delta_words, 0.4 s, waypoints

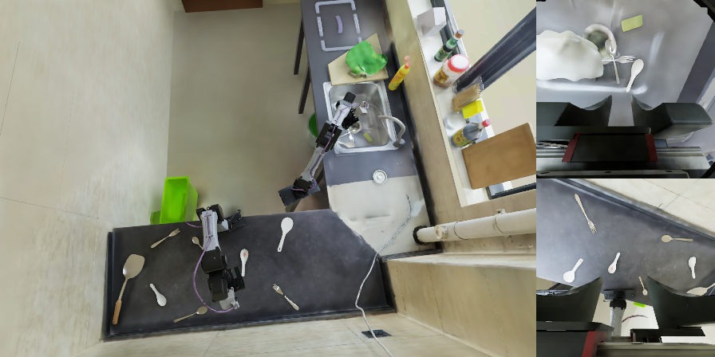R -168 1308 -113, 20 86 -46, -92 0 -39, 87. L 478 1634 771, 51 86 -3, 25 -18 -95, 38. Camera 1632, 0 97 26, 100 0 0

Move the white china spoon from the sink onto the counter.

R right 0 L right 21 down 82 near 51 tipaway 6 cw 15 tipleft 25 close 1
